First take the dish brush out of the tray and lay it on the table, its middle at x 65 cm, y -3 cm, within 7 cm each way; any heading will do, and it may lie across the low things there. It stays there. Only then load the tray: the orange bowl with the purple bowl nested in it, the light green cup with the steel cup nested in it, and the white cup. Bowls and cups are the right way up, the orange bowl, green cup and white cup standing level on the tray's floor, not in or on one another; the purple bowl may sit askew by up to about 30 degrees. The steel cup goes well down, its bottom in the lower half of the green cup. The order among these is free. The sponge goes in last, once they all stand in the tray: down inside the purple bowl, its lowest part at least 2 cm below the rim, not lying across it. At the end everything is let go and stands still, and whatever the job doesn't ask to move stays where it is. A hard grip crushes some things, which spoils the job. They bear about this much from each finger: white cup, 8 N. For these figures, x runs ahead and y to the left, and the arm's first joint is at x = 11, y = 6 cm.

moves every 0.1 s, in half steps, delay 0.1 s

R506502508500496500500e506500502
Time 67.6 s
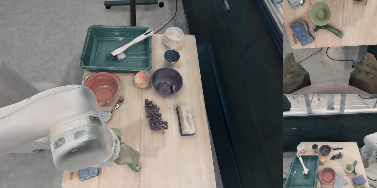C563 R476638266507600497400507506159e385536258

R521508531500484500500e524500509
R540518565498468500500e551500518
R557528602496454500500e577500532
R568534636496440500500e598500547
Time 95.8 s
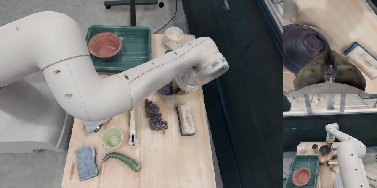C563 R537675339489599512434484573008e459577306

R498500502500500500492
R498500500500500500492
R498456500
R498412500
R506380502
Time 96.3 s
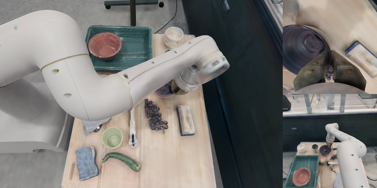C563 R536671339488599512434483573008e459575306

R510378502
R489390522e476420511
R469402543e468408509
R477436531
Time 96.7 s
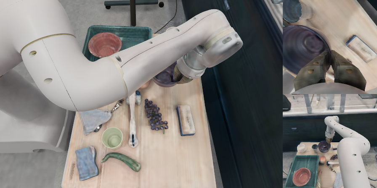C563 R533649343488599512434483573008e455563307

R496468512
R502492502
R502494502
R502494502
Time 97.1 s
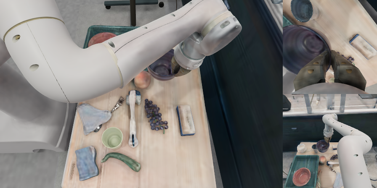C563 R532645344489599512434484573008e453558308

R502496500
hold
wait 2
R495500516500494500492e500496506
R478502559502476500492e501484524
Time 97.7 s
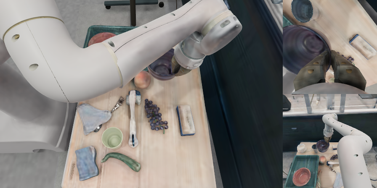C563 R532645344489599512433484573008e453557309

R450504616502452500492e500470548
R417506665500432498492e498456572
R386506690500416498492e493446586
R358504695500406500492e487442594
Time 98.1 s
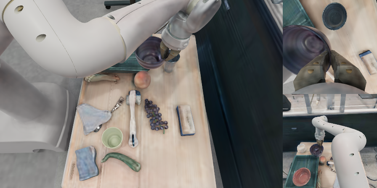C563 R520647368486599508412484544008e452551318

R342504679500404500492e479440597
R335506655500404500492e473440591
R340506621498410498492e471446581
R357504589498422498492e470454567
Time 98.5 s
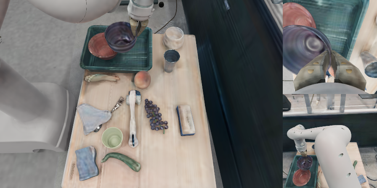C563 R485649403484599497405484473008e448540336

R388502560500440500492e474464549
R433502532500464500492e483478529
R472500511498484500492e492492512
R492500502
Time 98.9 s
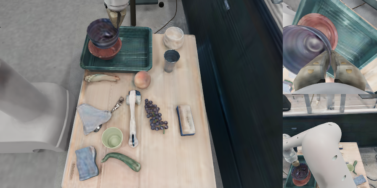C563 R470650411486599492416484448008e445534344

hold
hold
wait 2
R494510504
R490520508
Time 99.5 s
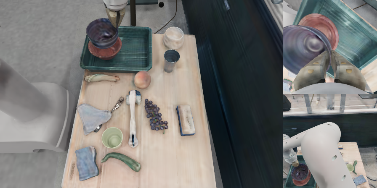C563 R470650411486599492417484447008e445534345

R486528512
R490522506
R494524502
R498530500
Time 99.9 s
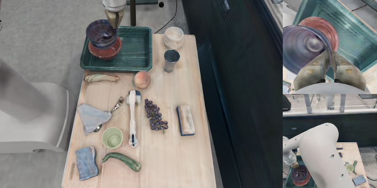C563 R468654413486599492417484447008e446536347

R498536498
R498536496
R498528496
R500528496
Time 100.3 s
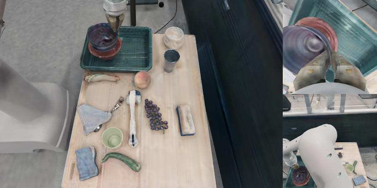C563 R468659413486599492417484446008e447538348

R500532496
R500536496
R498536496
R498530496
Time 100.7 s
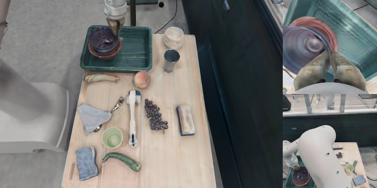C563 R468664413486599492417484446008e449540349

R498524496
R500520496
R500514496500502500532
R500508496500502500532
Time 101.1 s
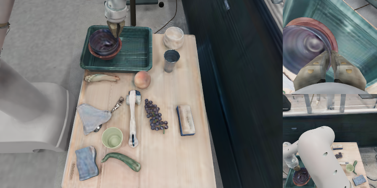C563 R468668413486599492417484447014e450542350

R502504496500502500525
R502504496500502500507
R502504496
R500504496
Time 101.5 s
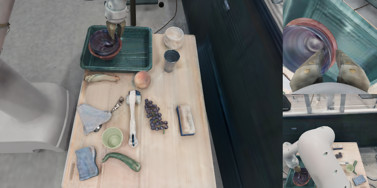C563 R468668413486599492417484447039e450542350

R500502496
R502486500
R504470502
R536444511500500500540
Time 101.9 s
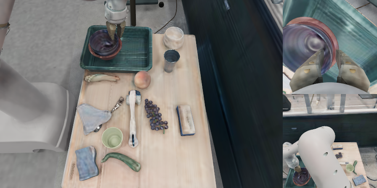C563 R468667413486599492417483447039e450542350

R569430520500498500540
R551454516502500498540
R514486510502500498540
R498498504500500500540
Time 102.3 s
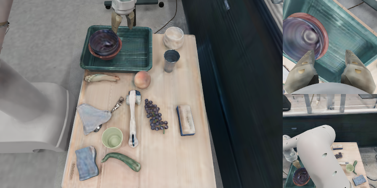C563 R477658414486599492417484447098e449541350

R498496504500500500530
R498496502500500500514
R500496502500500500505
R500496502
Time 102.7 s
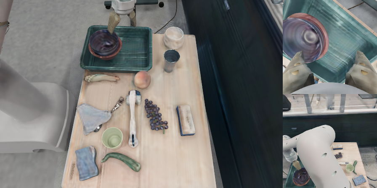C563 R476658415486599492417484447126e449541350

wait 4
R514502508502494498500e504506504
R553510524504482490500e515524516
R601524541503468480500e527552531
R638536554501460474500e537576545
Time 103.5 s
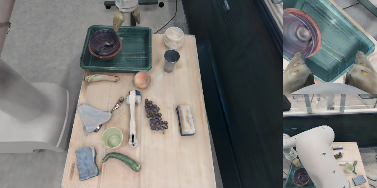C563 R485658418493599492421490440127e451544352

R662542551497456470500e542594553
R673544536489456468500e540604553
R665544517485464470500e536606549
R642540501481472475500e527598541
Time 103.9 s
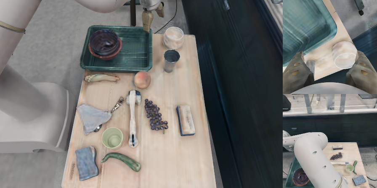C563 R520662426520598490443503418127e458560360

R610534488481480481500e519580531
R562528490488488490500e511552520
R520518495496496498500e504524508
R502510500
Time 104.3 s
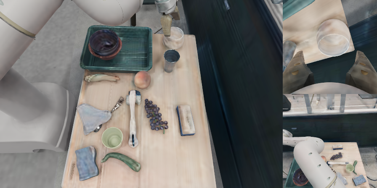C563 R540666425533593483453501412127e461573366

R500506500
R498506500
R498506500
R498506500
R500506500
hold
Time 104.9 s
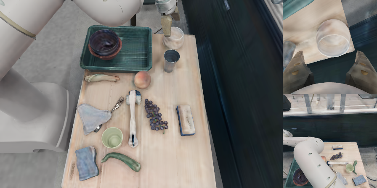C563 R540667425533593484453501411127e461574366

hold
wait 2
R508506502
R518514503
R522522503
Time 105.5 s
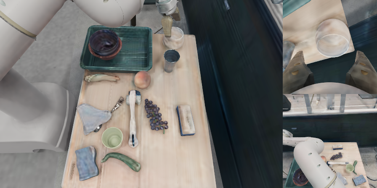C563 R542668425533593484454501411127e462575367

R512516504
R502520502498500500495
R498526502500500500495
R498532500500500500495
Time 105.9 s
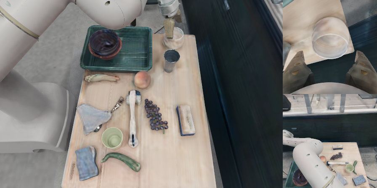C563 R543672426533593484454501411123e462578369

R498532498500500500495e500506510
R498522498498500500495e498500510
R500512498498500500495
R498514500500500500495
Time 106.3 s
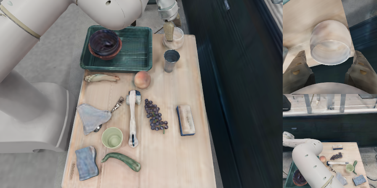C563 R543676425533593484454501411118e462580370

R500510500500502500495
R498504498500502500495
R500500498500502500495
R500500498500500500495
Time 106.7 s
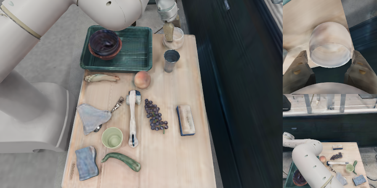C563 R543678425533593484454501411112e462581371

R500500500500500500495
R500500500500500500495
R500500498500500500495
R500500498500500500495
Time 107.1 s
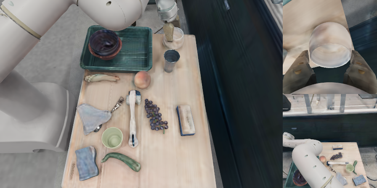C563 R543678425533593484454501411105e462581370

R500500500500500500495
R500498500500500500495
R500498500500500500495
R500498500500500500495
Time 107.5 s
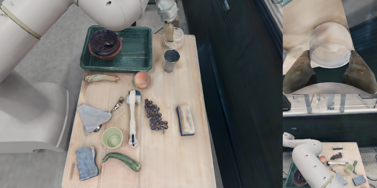C563 R543678425533593484454501411100e462581370

R500498500500500500495
R500500500500500500495
R500500500500500500495
R500500500500500500495
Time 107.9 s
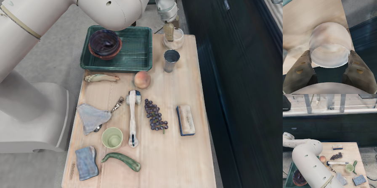C563 R543678425533593484454501411096e462580370

R500500500500500500495
R500472500500500500508
R500442500
R502424502
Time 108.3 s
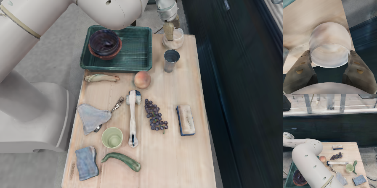C563 R543673425533593483454500411096e462577370

R502424502
R472426493
R446424486
R433416482e475404455
